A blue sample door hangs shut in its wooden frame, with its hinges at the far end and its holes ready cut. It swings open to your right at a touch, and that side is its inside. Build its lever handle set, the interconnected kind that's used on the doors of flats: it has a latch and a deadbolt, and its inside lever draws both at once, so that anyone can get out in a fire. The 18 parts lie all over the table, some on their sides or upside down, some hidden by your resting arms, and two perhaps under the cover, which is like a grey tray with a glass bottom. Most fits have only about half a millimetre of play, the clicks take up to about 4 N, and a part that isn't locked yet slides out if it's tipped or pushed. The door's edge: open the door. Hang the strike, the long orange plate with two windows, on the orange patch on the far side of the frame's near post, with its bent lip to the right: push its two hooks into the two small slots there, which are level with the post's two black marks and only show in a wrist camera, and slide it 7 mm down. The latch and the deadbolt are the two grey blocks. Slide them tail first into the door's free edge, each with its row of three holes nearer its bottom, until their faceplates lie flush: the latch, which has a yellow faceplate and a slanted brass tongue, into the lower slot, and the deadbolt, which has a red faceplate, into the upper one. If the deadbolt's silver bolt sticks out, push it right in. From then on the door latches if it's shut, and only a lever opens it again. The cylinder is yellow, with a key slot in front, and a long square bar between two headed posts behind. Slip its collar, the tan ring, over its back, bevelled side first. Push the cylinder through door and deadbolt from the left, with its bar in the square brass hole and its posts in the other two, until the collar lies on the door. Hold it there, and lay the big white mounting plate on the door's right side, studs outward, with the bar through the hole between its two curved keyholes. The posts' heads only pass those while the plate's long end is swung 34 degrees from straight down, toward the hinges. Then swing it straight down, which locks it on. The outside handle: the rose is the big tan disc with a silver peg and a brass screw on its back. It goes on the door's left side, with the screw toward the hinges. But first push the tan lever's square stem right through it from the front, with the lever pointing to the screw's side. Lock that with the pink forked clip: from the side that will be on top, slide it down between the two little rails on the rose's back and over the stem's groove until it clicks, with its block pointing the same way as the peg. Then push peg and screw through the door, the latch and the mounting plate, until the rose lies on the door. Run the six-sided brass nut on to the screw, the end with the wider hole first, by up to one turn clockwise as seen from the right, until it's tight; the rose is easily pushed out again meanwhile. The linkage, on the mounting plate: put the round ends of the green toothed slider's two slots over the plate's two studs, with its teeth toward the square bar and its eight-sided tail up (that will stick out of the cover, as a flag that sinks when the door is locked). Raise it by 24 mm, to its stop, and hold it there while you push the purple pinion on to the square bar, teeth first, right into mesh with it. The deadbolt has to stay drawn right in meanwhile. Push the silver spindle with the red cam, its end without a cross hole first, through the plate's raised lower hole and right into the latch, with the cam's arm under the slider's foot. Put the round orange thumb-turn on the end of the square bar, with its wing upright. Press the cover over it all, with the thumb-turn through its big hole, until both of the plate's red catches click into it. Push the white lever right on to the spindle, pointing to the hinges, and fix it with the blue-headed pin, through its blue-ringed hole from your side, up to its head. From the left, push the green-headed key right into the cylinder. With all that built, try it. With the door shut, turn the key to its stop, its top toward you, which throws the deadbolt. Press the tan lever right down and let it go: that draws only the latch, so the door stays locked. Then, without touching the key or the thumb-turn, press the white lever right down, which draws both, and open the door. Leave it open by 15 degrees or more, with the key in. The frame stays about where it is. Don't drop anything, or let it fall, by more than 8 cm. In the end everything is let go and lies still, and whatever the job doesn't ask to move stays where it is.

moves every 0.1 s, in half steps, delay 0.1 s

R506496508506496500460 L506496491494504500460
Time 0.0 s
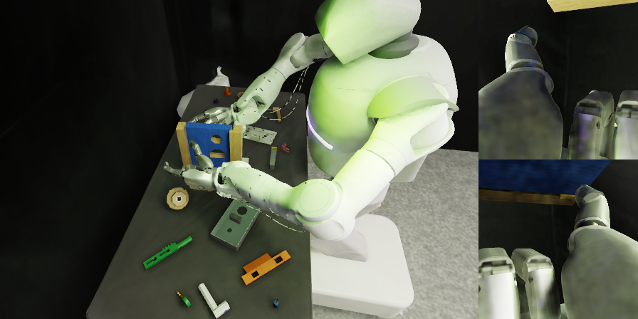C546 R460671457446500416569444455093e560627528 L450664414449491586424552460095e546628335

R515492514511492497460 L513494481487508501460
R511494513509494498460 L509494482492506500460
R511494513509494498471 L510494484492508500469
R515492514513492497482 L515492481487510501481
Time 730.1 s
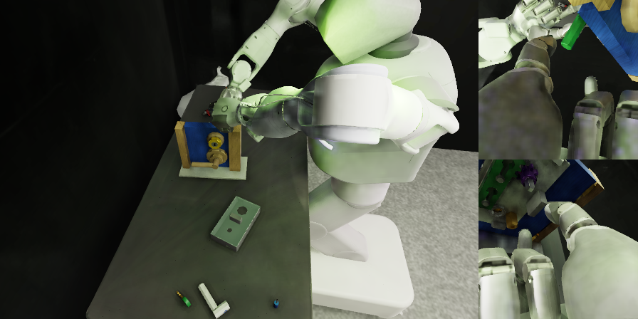C546 R479667467479510403491401492030e553584531 L487639434492579561400492496056e542563340

R498504516509496504500 L504516476491504502500
R497504512507496504500 L501512482493502502500
R497504512506498502500 L503512482493502502500
R499504512506498502500 L503514480493504502500
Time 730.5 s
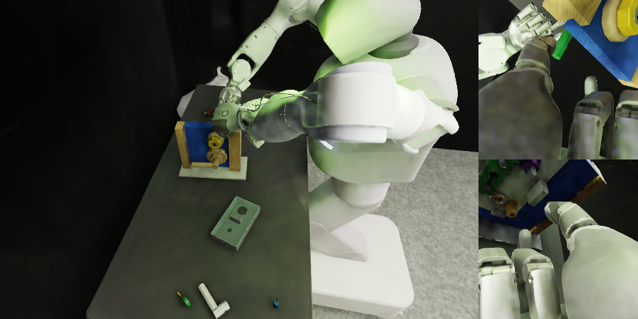C546 R479668470481515403494401486030e553583530 L488643430492582557400491499056e543562339

R498504514507496504500 L502516478491504502500
R498506516509496504500 L502516476491504502500
R496506515507498504500 L504516476491504502500
R496506515507498504500 L504518478491504502500
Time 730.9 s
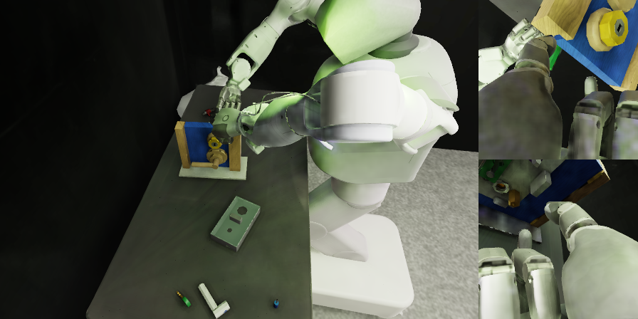C546 R479669473483519403496402481030e553583530 L488645426492585552401489502056e544562338

R498506516507496504500e496490493 L504516478491504502500
R497504512508496502500e494490492 L503514482494504500500
R497502512508498502500 L503514482494504500500
R498504514507498504500 L502516478491504502500
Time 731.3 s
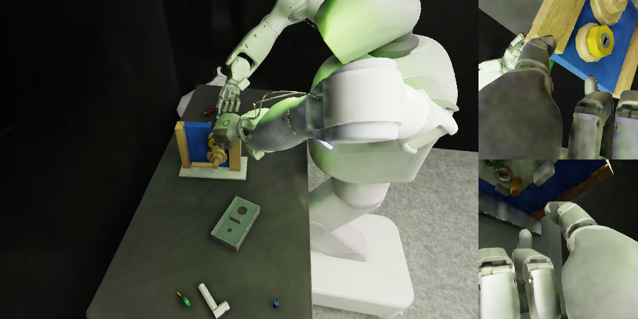C546 R478671476484524404499403476030e552582529 L489649422493588548401489506056e545561338

R498506516507496504500 L502516476491504502500
R498506516507496504500 L504516476491504502500
R496504514507498504500 L504516478491504502500
R496504515507498504500 L504516478491506502500
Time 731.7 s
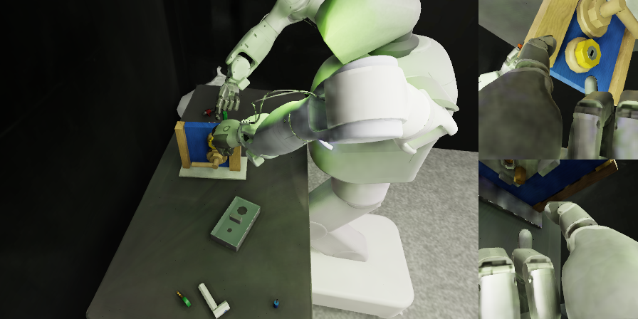C546 R478672479485529406502405470030e552581529 L490652417493590543401488509056e546560338

R498506516510496503500 L504518478491506502500
R499504512508496502500 L503514480493504502500
R497504512505498503500 L503514480493502502500
R496506515507498504500 L503514480493504502500
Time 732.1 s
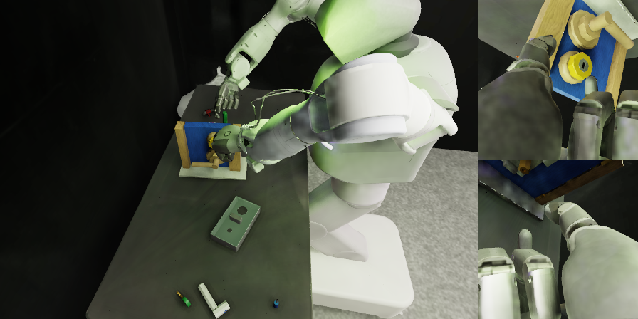C546 R477673483487535407505407464030e552580529 L491656412493593537402487514056e546560338

R498506516510496503500 L502516478491504502500
R498506516507496504500 L502516478491504502500
R496506515507498504500 L502516478491504502500
R498506516508498502500 L504516478491504502500
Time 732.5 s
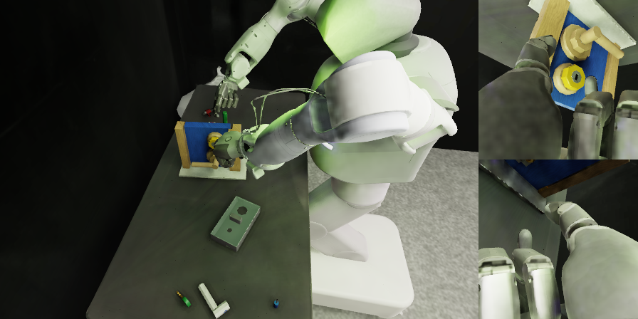C546 R477675486488540409508409459030e552580529 L491659407493595531402487518056e546559338

R498504516507496504500 L504518476491504502500
R497504512507496504500 L503514480493504502500
R497504512508498502500 L503514482493504502500
R496504514507498504500 L501516480491504502500
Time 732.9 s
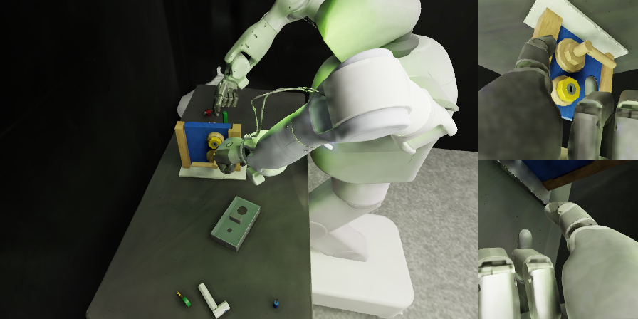C546 R476676489489545411511412454030e552580528 L492663403493596526403487521057e546559338

R498506516507496504500 L502516478491504502500
R498506516508496502500 L504516476491504502500
R498506514508496502500 L504516478493504502500
R498506516509498504500 L502516478493504502500
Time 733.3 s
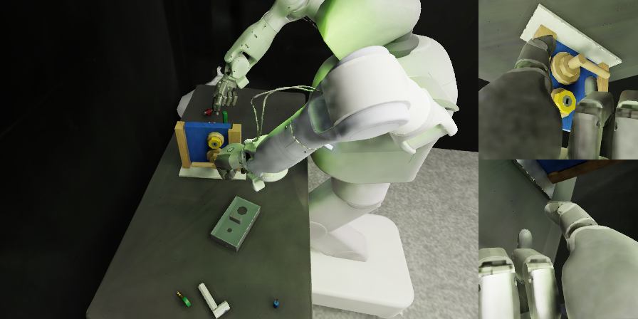C546 R476677493490550414514415449030e552580528 L493666398492598520404487525057e546559339

R496506515509498504500 L502518476491504502500
R497504512505498503500 L503514482491504502500
R497504512505496503500 L503514482493504502500
R498506516508496502500 L502516478493504502500
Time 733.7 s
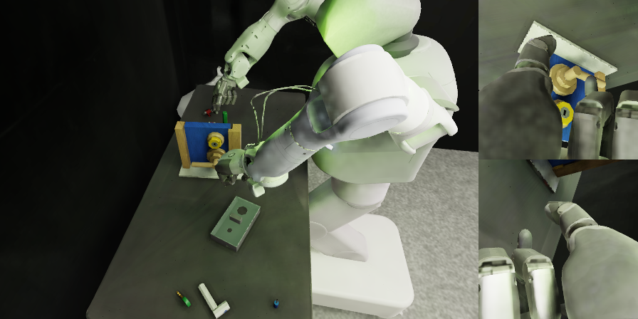C546 R475679496490554417518418445030e551579528 L493669394492598515405487529057e545559340

R498506516508498502500 L502518476491504502500
R498506516509498504500 L504516478491504502500
R498506516509496504500 L504516478491504502500
R498506514508496502500 L502516478491504502500
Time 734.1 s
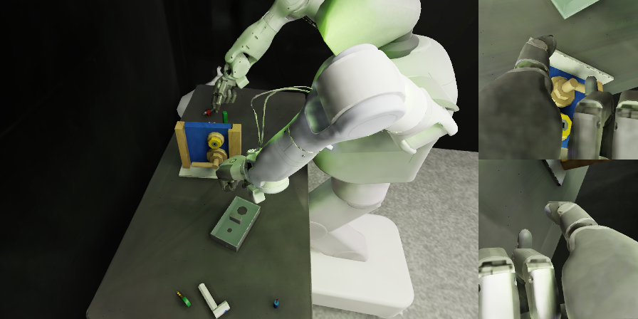C546 R475680500490559420521423440030e551579527 L494673389491599509406488532057e544559342

R496506514508496502500 L502518478491504502500
R497506512507498504500 L503514480493504502500
R498506514507498504500 L503514480493504502500
R497506518507496504500 L502516478491504502500
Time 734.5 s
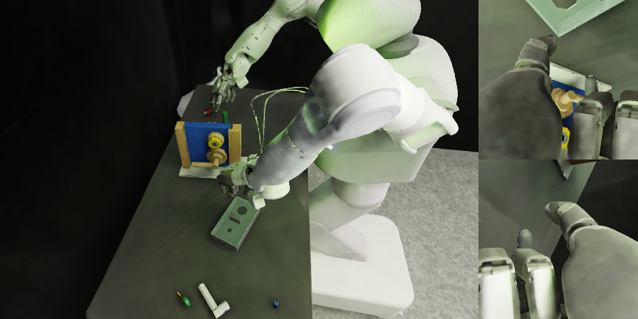C546 R474681503490563423524427436030e551579527 L495676385490599504407489536057e543559343

R497506520509496504500 L502518478491504502500
R497508518510496503500 L504516478491504502500
R498508516510496503500 L504516476491504502500
R498508516509496504500 L502516478491504502500
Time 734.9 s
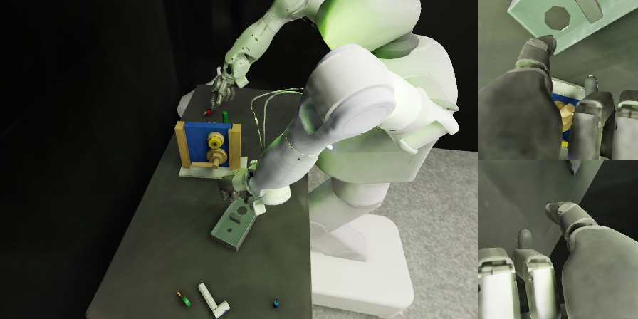C546 R474683507491568427528432432030e550579526 L496680380489599498409490539057e542560345

R498506514507498504500 L503514482493504502500
R497506518509498504500 L502512484495504503500e497508497
R496508524511496505500 L503514482494504500500e497508495
R495510526513494506500 L503514480494502500500
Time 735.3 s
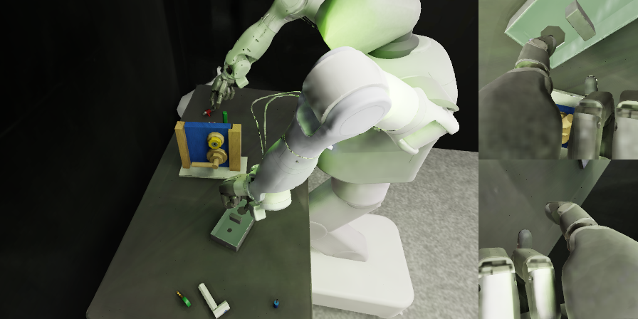C546 R473684511490573432532438429030e550580526 L496683376487599494410491543057e541561345

R496512524513494506500 L503514482493502502500
R496510522512496503500 L500512484493504502500
R496510522512496503500 L501506490
R496510524513496506500
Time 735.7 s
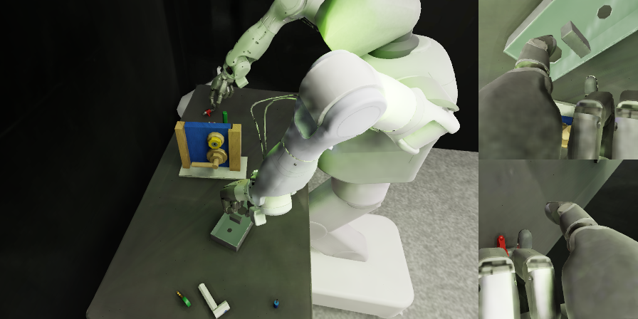C546 R472687516490578439536446424030e549580525 L497685372486598489411492545057e540563346

R497510526513496506500
R498510524513494506500
R496510522511494505500
R496510522511496505500
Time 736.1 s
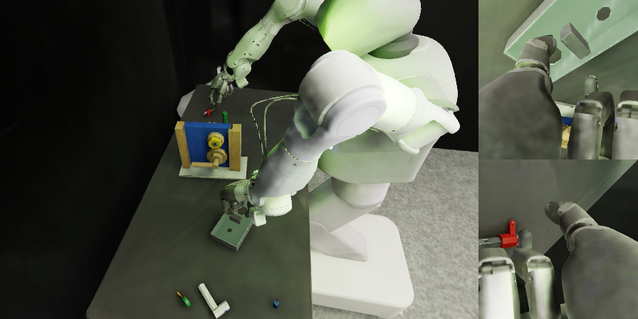C546 R472689521488583446541455421030e548581525 L497685372486598489411492545057e540563346

R496510524513496506500
R496510524513496506500
R496510522511496505500e501510504
R499508520510496503500e503510505
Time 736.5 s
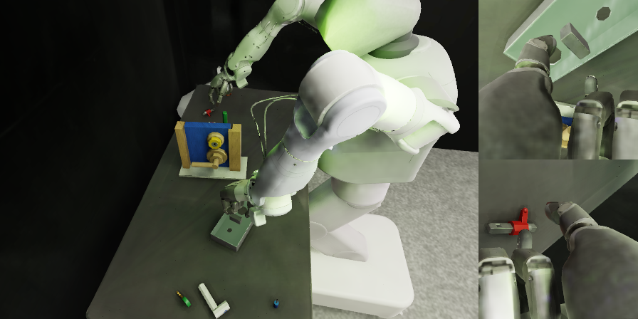C546 R471691526486587453545464419030e547583524 L497685372486598489411492545057e540563346

R500506516506498502500
R496506514507498504500
R498506514507496504500
R499506512508496502500
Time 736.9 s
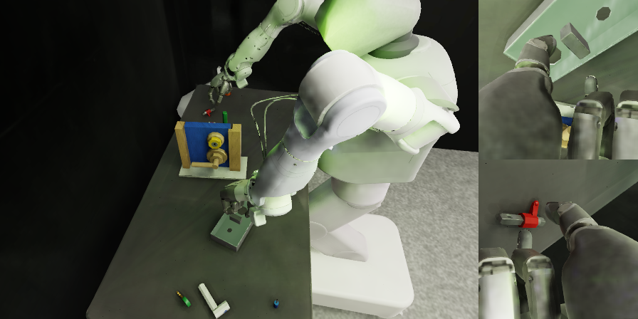C546 R470692530485590458548470418030e548584525 L497685372486598489411492545057e540563346

R497506512508498502500
R497504512506498502500
R499504510504498501500
R500504508503498503500 Le497498512
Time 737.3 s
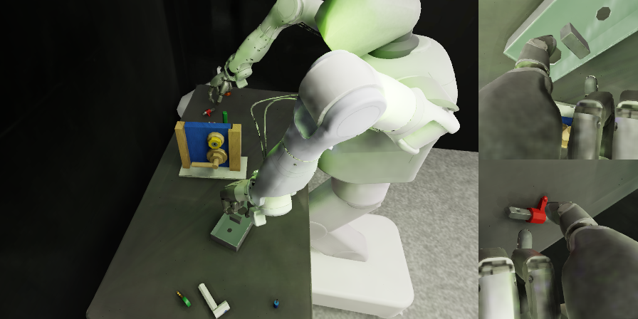C546 R470693533485591462550474417030e547585524 L497685372486598489411492545057e540563346

R498504508505498503500 Le497498512
R498504508
R499502504
R501502504502500501500
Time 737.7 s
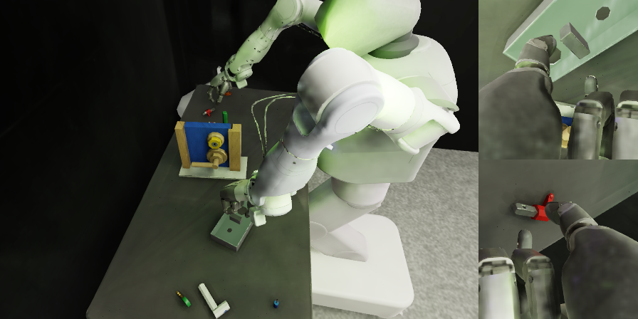C546 R470694534483592465551477417030e547586524 L497685372486598489411492545057e539562347

R498502506504498501500
R498502506
R498502506504498501500
R500504506
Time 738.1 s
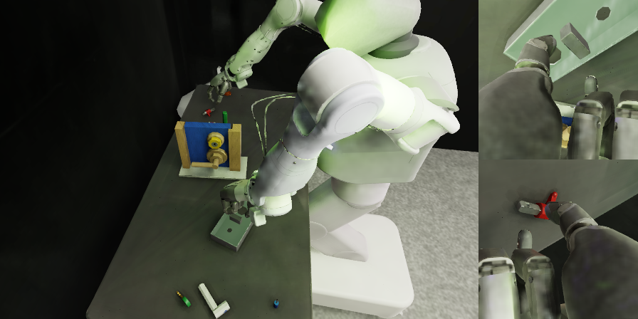C546 R469694536483593466552480417030e547587524 L497685372486598489411492545057e539562347

R498504506504500501500
R498502506504500501500
R498502506504498501500
R498504506
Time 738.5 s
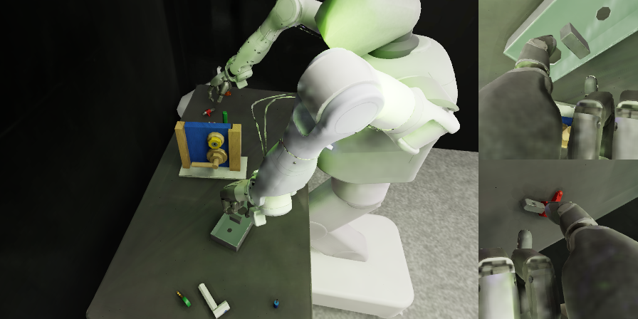C546 R469695537483593469553482417030e546587524 L497685372486598489411492545057e539562347

R499502504502498501500
hold
hold
hold
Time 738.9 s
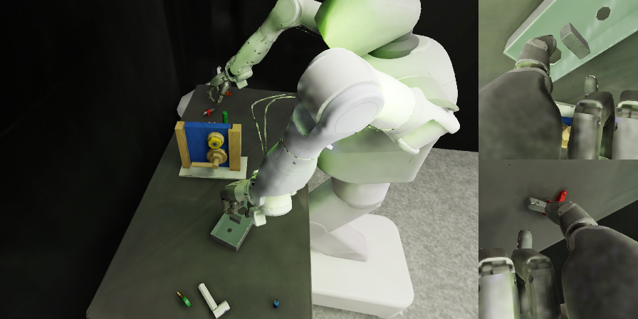C546 R469695538483594470554483417030e546588524 L497685372486598489411492545057e539563347

hold
R497512495 L498510499
R494522492 L498520499
R496522493 L498518499
R496520493499502502500 L499520498
R496524491 L497526497
